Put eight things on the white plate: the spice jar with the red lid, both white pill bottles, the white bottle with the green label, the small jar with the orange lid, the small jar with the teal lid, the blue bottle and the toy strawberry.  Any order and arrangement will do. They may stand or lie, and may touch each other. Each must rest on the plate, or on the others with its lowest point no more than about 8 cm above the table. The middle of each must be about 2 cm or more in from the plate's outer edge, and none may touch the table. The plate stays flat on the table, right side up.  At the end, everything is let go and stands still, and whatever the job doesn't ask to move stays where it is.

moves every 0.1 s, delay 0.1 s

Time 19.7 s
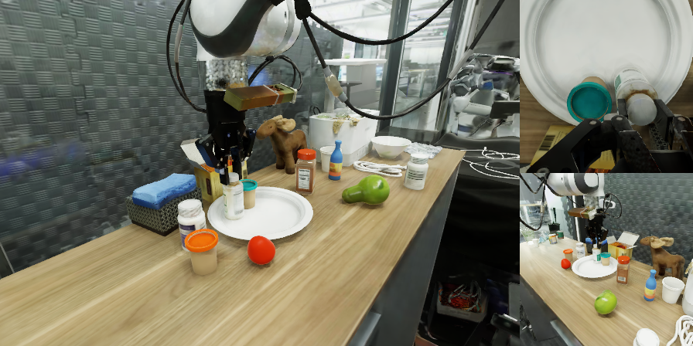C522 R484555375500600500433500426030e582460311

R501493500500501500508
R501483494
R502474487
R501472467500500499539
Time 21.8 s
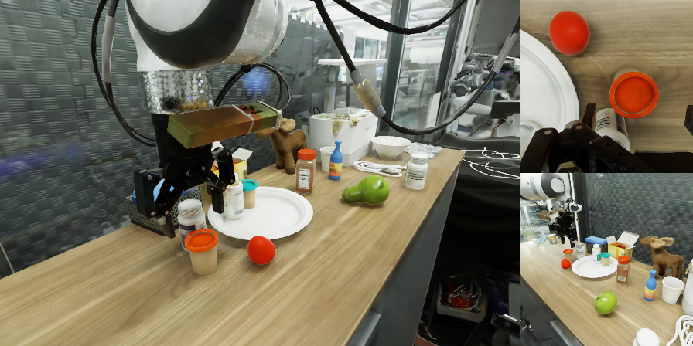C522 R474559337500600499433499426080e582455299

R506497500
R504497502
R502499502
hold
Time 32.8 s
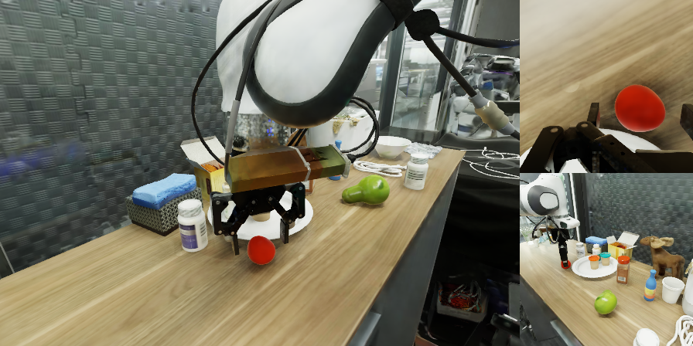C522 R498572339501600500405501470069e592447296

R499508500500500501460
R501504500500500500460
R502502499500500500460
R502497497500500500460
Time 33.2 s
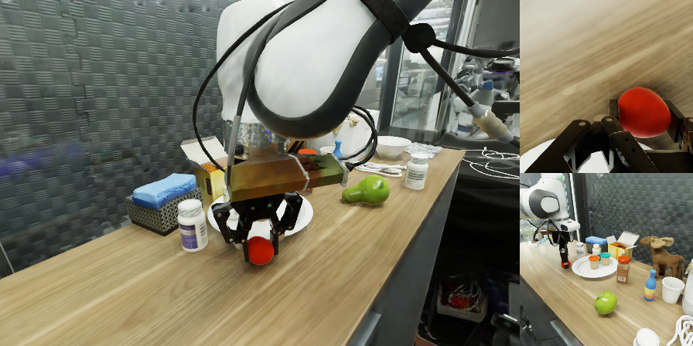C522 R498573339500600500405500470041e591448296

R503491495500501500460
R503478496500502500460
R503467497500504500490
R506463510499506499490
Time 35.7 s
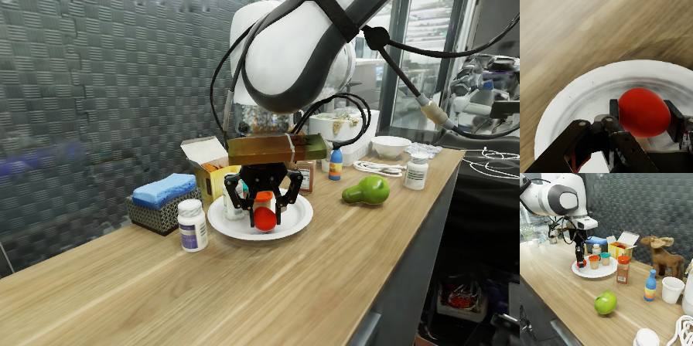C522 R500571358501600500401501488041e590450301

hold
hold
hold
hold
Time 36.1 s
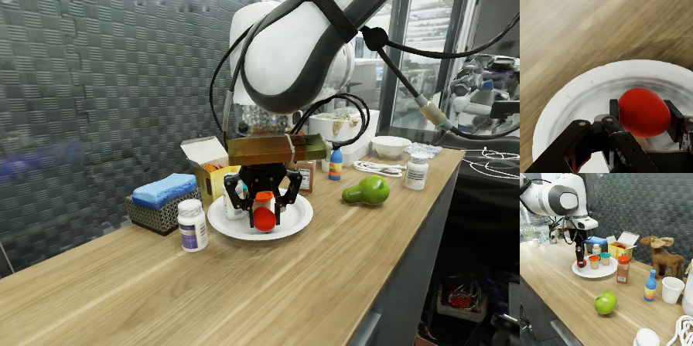C522 R500571358501600500401500487041e589451302

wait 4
R500502500
R499504500
R499505500
R499506501
R499506501500500500515
R498506501500500500515
R499500501500500500515
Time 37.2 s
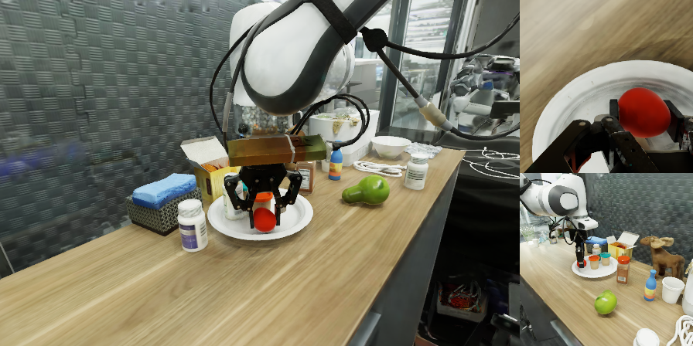C522 R500571358501600500401501487044e589451302

R499494502500500501509
R500480503
R502467504
R512458508
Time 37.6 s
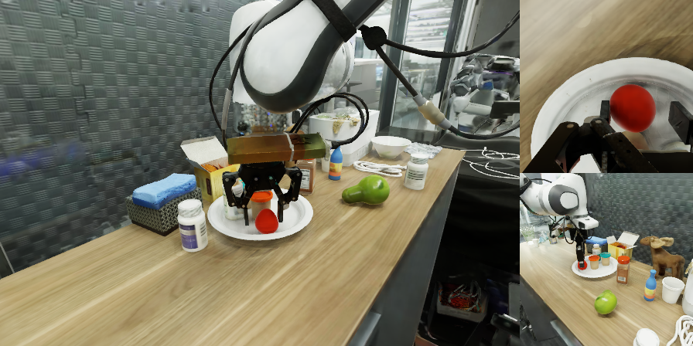C522 R499570359500600500401500487056e590450301

R523454510
R544458519499500498513
R561464525499500498513
R578473530499500498510
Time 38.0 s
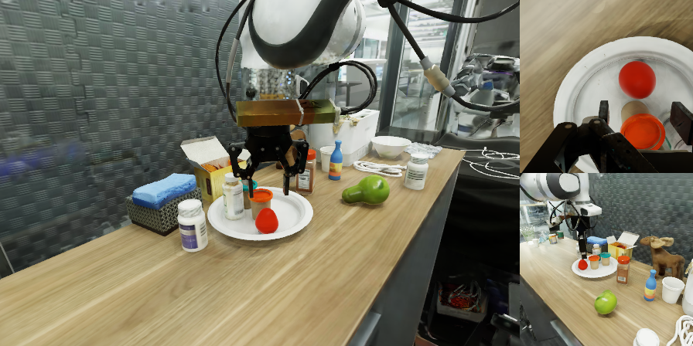C522 R504557364498600501401499487062e596447300

R590481530
R595486529
R596489527
R595491525
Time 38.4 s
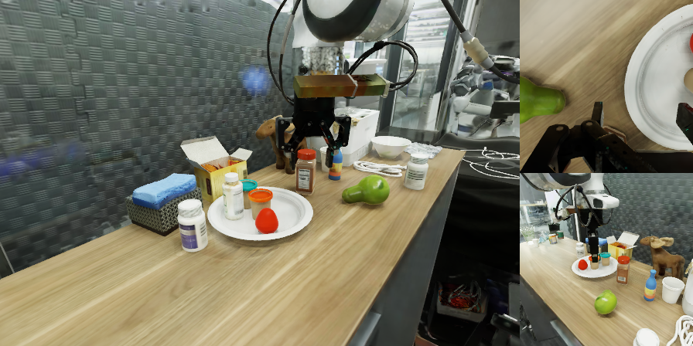C522 R528551378499600501401499488068e607442298

R594493524
R593494525
R592496526
R590498527
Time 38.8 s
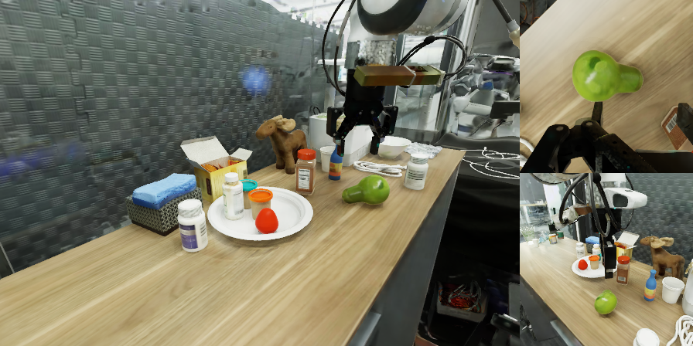C522 R555549389498600500401498488068e617440296

R589499528
R581503526
R573505524
R558507518
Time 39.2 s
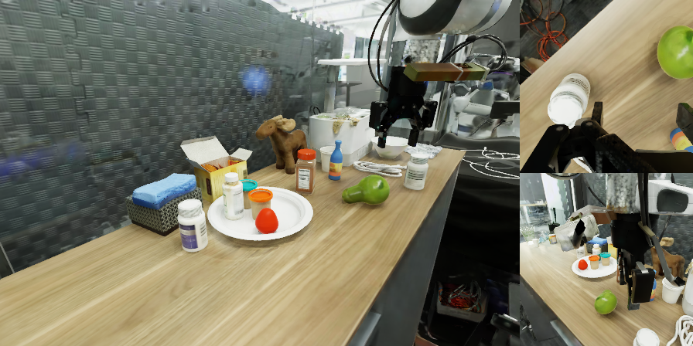C522 R581549400498600500401498488068e623439296

R546509515
R531509510
R520509507
R510507505
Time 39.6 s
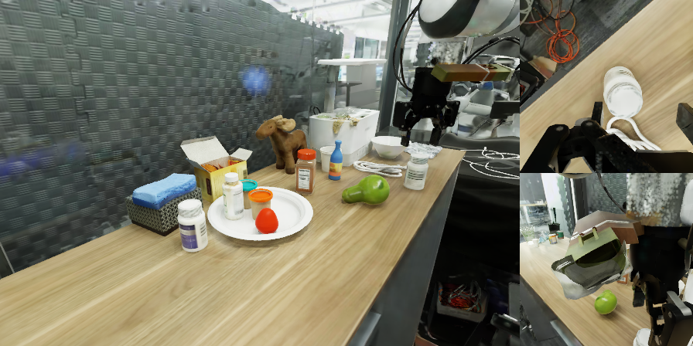C522 R595550404499600499401498488068e625439297

R505505504
R504504504
R503503504
R503503504
R503503504
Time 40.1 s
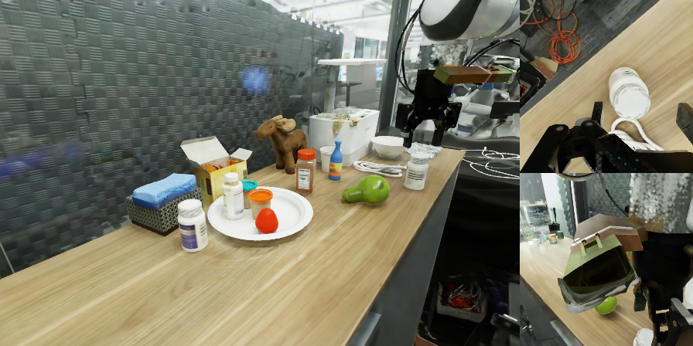C522 R596551405499600499401499487068e624439298

R503502503
R503501502
hold
hold
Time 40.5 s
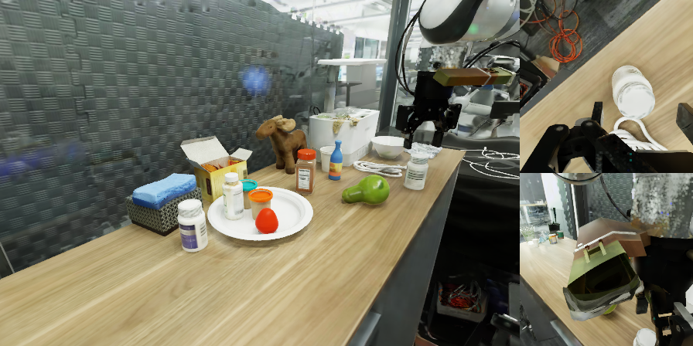C522 R597552405500600500401500487068e624440298

hold
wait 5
R499505500
R499512501
R499520501
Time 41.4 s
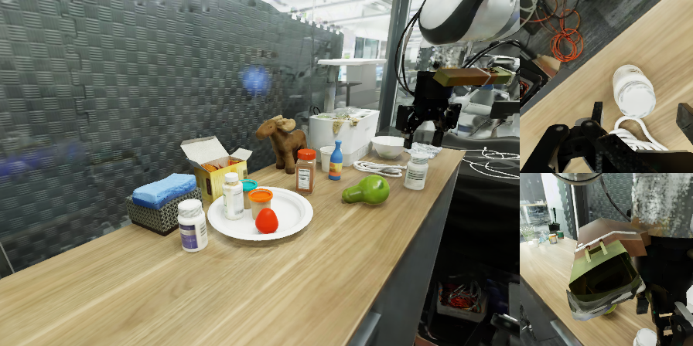C522 R597552406500600500401500487068e624440298

R499527501
R499527499500500500460
R498524498499500501460
R498516496499501502460
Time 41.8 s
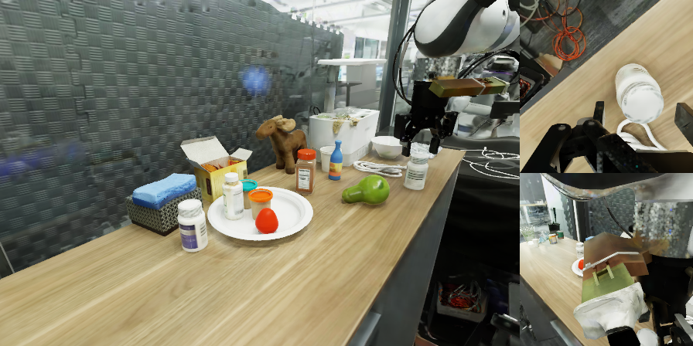C522 R597557407502600501401502487061e622441301

R497509496499501502460
R498505495500501503460
R498502494500500503461
R496498492499500503461
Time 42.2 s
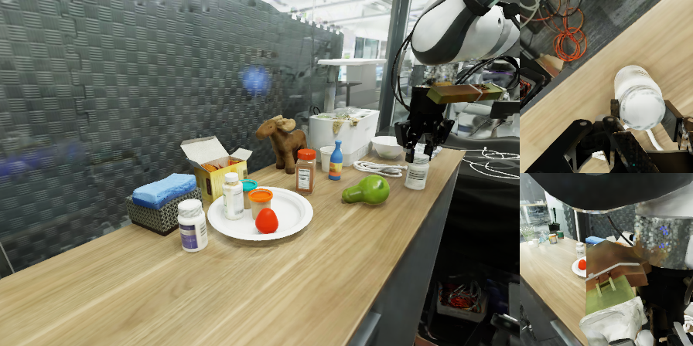C522 R597559407502600501401502487039e621441302

R495493489499500503461
R486481484499499502490
R478469478499498502490
R464455472499495502490
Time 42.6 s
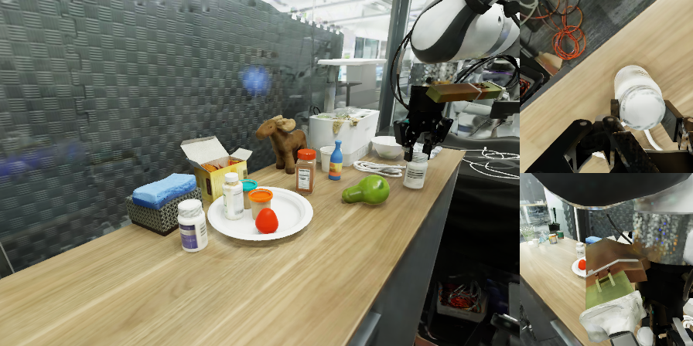C522 R595558407502600501401502486039e621441301

R454445467498494501490
R442445464498492501490
R436449462498491500490
R432461460498489499490
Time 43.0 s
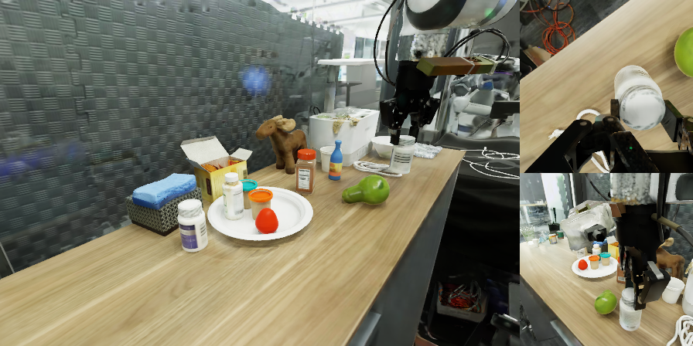C522 R580544400499600502403500477039e624439295

R430471459498489499490
R429480458498488498490
R429486457498488498490
R428493458497488498490
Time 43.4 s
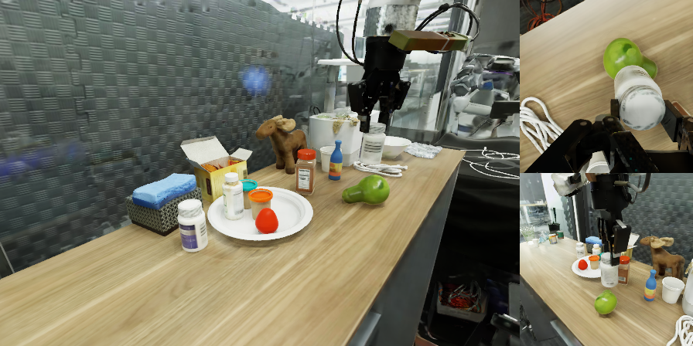C522 R557535389499600502407500463039e622438291

R427500459497488498490
R427511462497488498490
R427521463496489498490
R434531469496491499490
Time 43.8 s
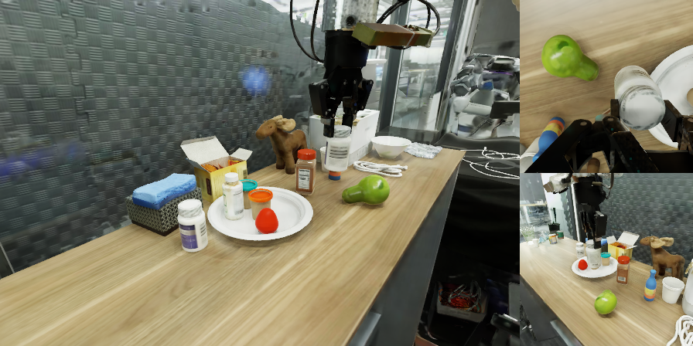C522 R534535377499600503414501449039e617439291

R440538475497493499490
R452540483498495500490
R461539488498497500490
R472533492
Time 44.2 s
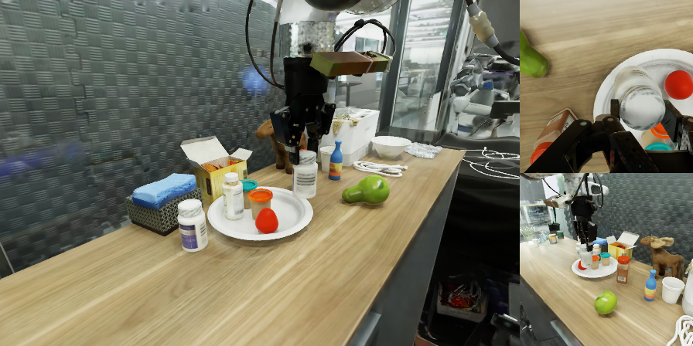C522 R518545368501600502420502440039e607442295

R479527495498500501490
R484519496498501502490
R487514496498502502490
R490510496497502502490
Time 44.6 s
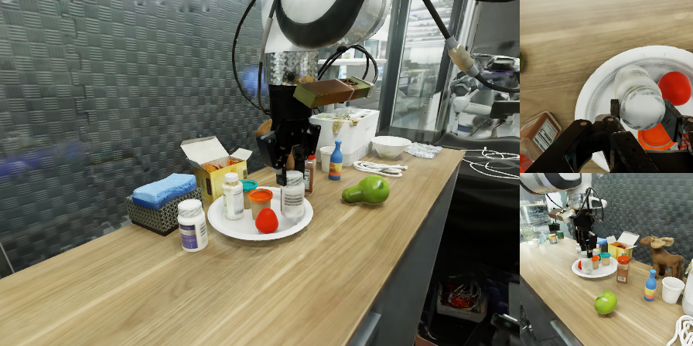C522 R513554367502600502422503438039e601444298

R491508496497502502490
R491507496498502501490
R492506496498502501490
R492505495498502501490
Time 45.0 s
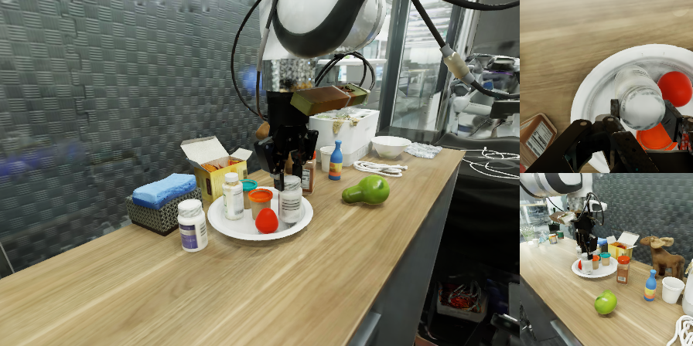C522 R512556367501600502422502438039e600445299

R493503496498502501490
R494503496498502501490
R495502496498502502490
R495502496498502502490
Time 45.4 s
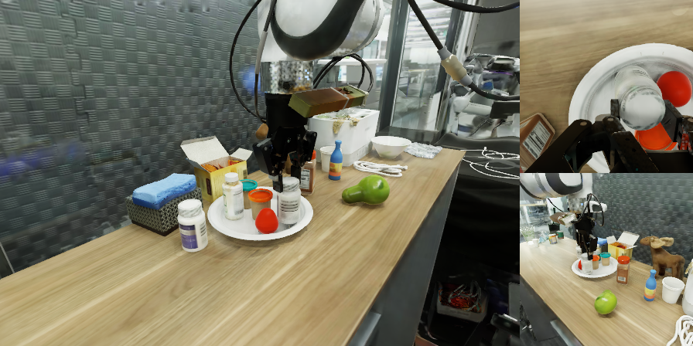C522 R512556367501600502422502438039e599445299

R496502497498502501490
R498501498
hold
hold
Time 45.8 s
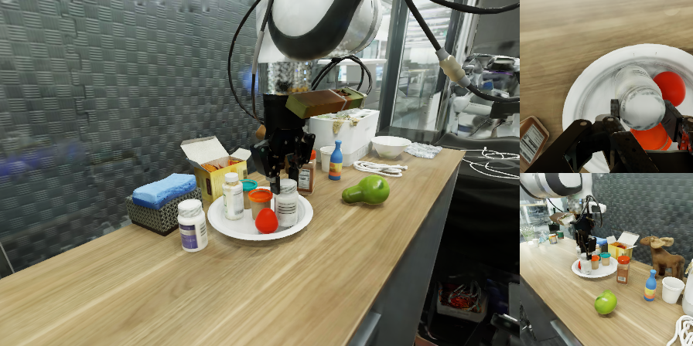C522 R510557366500600500421501439039e599445299

hold
hold
hold
hold
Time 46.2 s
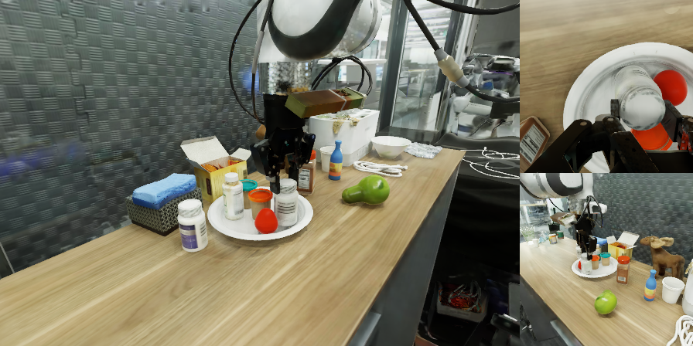C522 R510557367500600500420500439039e599446300

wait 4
R500503502
R499506505
R498507506
R498508506
R498506505500500500515
R498503504500499501515
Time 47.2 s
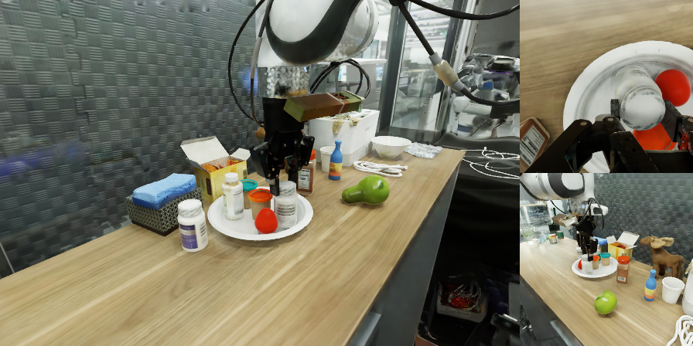C522 R510559367501600500420500440039e598446300

R497498503500499501515
R497493503500499501510
R499483509
R503473514
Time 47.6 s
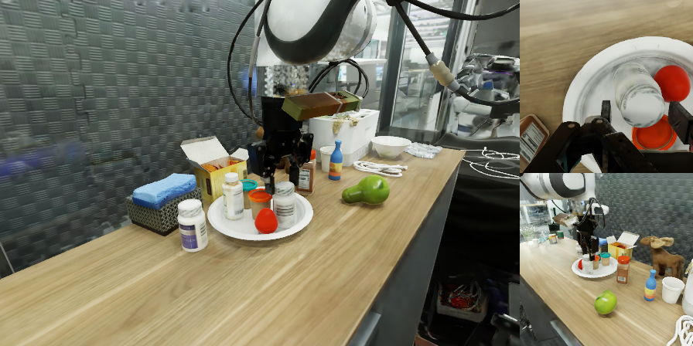C522 R509558368500600500420500440054e597446301

R513466528500499499518
R523462541500498499518
R533467554500498499516
R539475562500498499507
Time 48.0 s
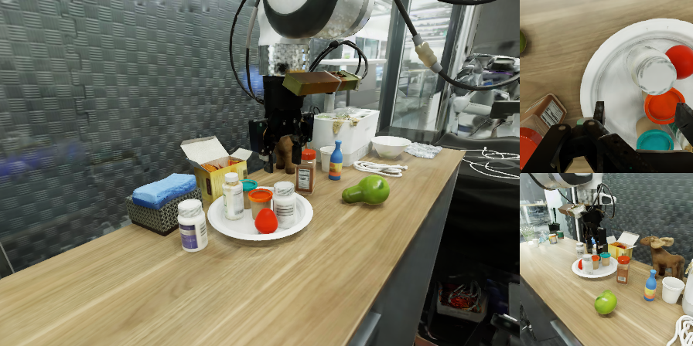C522 R511549377500600500419500441069e599446302

R537487559
R532498554
R523506542499497499500
R516509534499497499500
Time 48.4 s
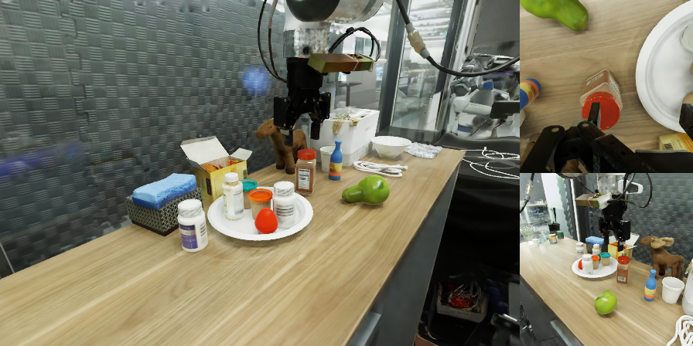C522 R523543395499600501419500441073e600447306

R509508523499497499500
R505505515499497499500
R502502508499497499500
R501501504
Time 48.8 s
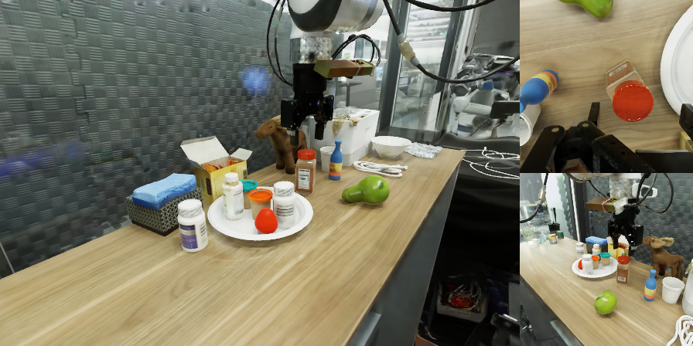C522 R527546402500600501419500441073e599449310

R501500502
R502500502
R502500501
R502500501
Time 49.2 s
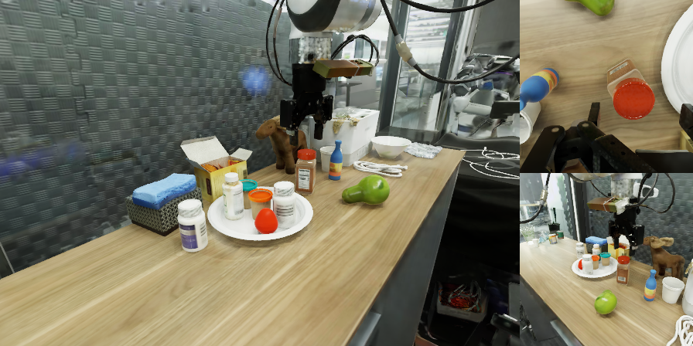C522 R526546403500600501420500441073e599450310

R502501501
hold
hold
hold
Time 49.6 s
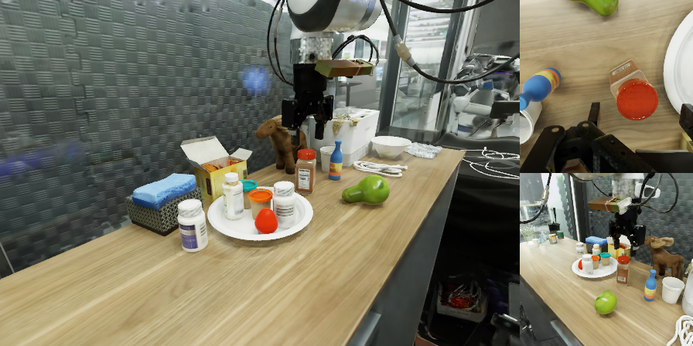C522 R527546403500600500421500439073e599450311

hold
hold
hold
hold
